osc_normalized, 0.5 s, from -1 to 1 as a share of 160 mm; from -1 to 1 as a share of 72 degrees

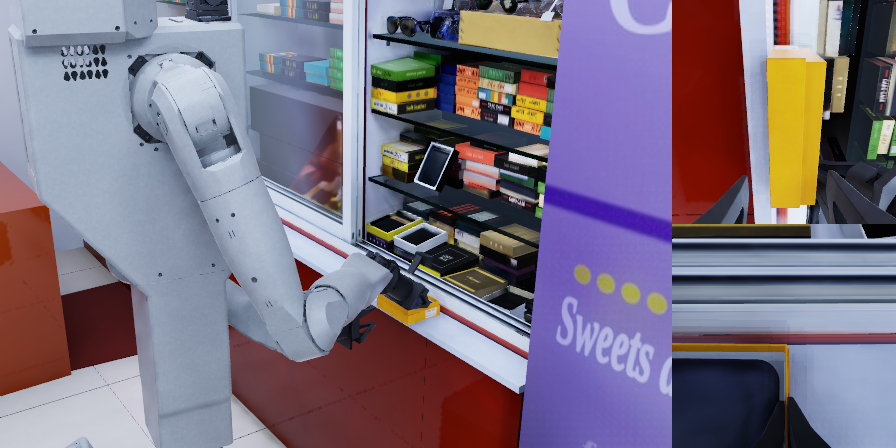R 617 13 43, 77 10 -63, 13 -99 -1, 2. L 493 65 14, 98 19 -1, 0 1 100, 42. Base. Camera -342 -1431 883, 42 84 -34, 90 -44 0

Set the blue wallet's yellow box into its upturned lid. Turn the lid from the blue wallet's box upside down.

[-0.031, 0.019, -0.039, -0.003, 0.000, 0.001, 1.00, 0.000, 0.000, 0.000, 0.000, 0.000, 0.000, 0.03, 0.000, 0.000, 0.000]
